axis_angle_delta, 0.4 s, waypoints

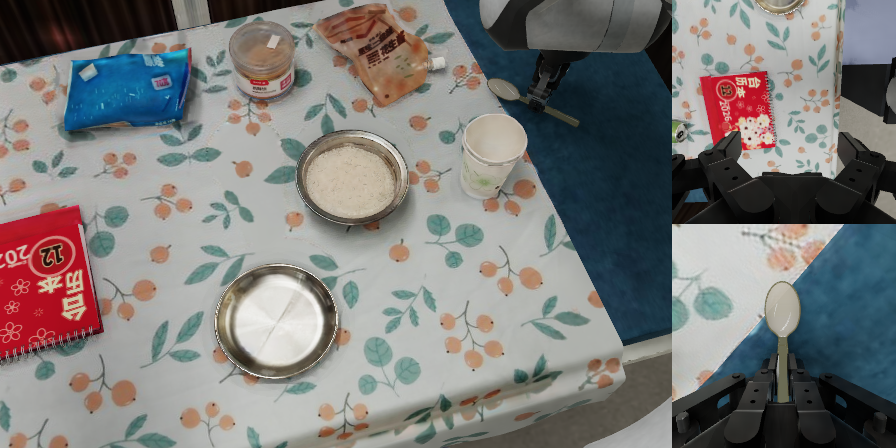R 559 -411 25, 0 0 -100, 73 -68 0, 8. L 327 244 309, -1 2 -100, -100 2 1, 85. Camera 6 25 814, 47 -13 -87, -25 -97 1

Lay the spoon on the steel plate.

right position: -0.7 1.2 11.0; rotation: -0.18 0.31 -0.93 0.9; gripper: 0.0
